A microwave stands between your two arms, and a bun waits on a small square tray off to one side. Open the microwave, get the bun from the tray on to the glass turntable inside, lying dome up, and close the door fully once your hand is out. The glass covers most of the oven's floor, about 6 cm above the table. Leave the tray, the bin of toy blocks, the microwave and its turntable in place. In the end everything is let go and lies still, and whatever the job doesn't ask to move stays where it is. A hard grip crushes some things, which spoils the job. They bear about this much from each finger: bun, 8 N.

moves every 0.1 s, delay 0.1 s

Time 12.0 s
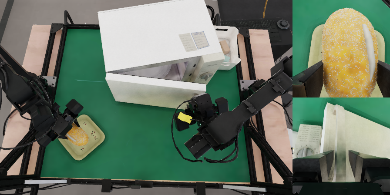C570 R542683307476573564406498466032 L431698284538587469436500423052

R501497493
R505488486499491500500
R509480482498483499500
R508465487497477497496
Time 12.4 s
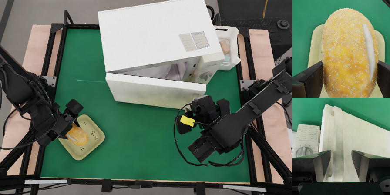C570 R544678302468574560410498456038 L431698284538587469436500423052

R504453494496474497500
R500448504495475497495
R498448511496476496495
R493461525497480496495
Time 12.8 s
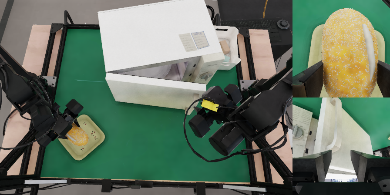C570 R544658303455579542430499428032 L431698284538587469436500423052

R490474536497482496495
R487488546498485496495
R487495551498487496495
R487508549499489497495
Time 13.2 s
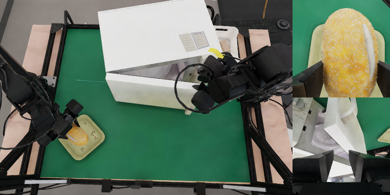C570 R539651321453583529447500415026 L431698284538587469436500423052

R487515544499489497495
R491527520499493498495
R496535501499497499495
R498526487499500500495
